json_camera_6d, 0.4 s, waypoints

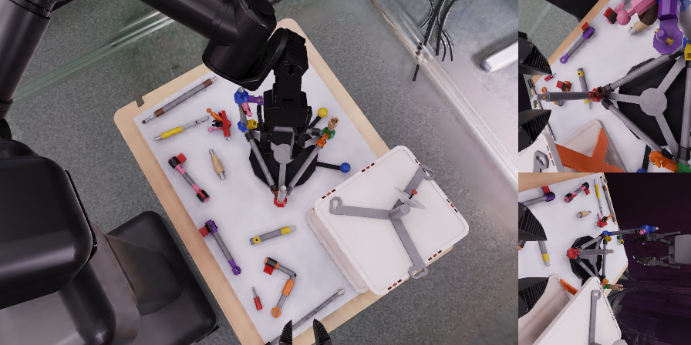R 80 283 784, -3 -74 67, 100 -4 1, 39. L 45 -41 892, -2 66 75, 100 3 1, 39. Camera 1102, 0 -25 -97
{"right": {"position": [0.080, 0.283, 0.784], "rotation": [-0.019, -0.666, -0.745, 0.999, -0.036, 0.007], "gripper": 0.039}, "left": {"position": [0.045, -0.041, 0.892], "rotation": [0.014, -0.747, 0.665, 1.000, 0.027, 0.009], "gripper": 0.039}}

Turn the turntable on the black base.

{"right": {"position": [0.080, 0.283, 0.784], "rotation": [-0.019, -0.666, -0.745, 0.999, -0.036, 0.007], "gripper": 0.040}, "left": {"position": [0.051, -0.012, 0.920], "rotation": [0.044, -0.659, 0.751, 0.998, 0.057, -0.008], "gripper": 0.039}}
